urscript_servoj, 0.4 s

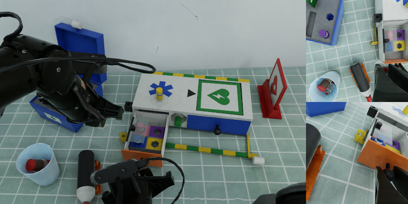R joints 78 129 -73 -80 60 111, 278 73 41, 89 -1 -46, 15 -94 30, 18. L joints -24 90 -67 2 54 -13, 324 152 156, 32 -11 -94, -26 -96 3, 14. Camera 10 22 557, 66 3 -75, 0 -100 -4
servoj([1.3555, 2.2480, -1.2661, -1.3936, 1.0437, 1.9286]) # right
rq_move(209) # right
servoj([-0.4191, 1.5777, -1.1764, 0.0347, 0.9343, -0.2307]) # left
rq_move(219) # left

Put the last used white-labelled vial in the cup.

rq_move(255) # right
servoj([-0.2634, 1.4276, -1.0111, -0.0112, 0.8993, -0.0514]) # left
rq_move(255) # left
